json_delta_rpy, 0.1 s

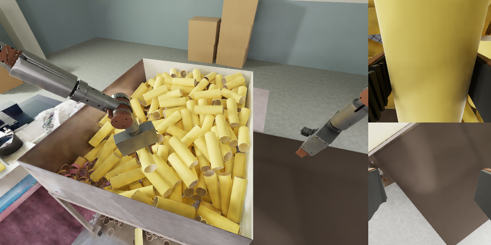R 581 -451 124, 28 0 -96, 60 -78 18, 72. L 614 173 50, 12 -7 -99, 44 -89 12, 53. Base. Camera 148 2 626, 75 1 -66, 0 -100 -1

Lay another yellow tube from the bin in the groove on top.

{"left": {"position": {"x": -4.5, "y": 26.2, "z": 7.5}, "rotation": {"roll": 0.4, "pitch": 0.1, "yaw": -2.0}, "grip": 0.58}}
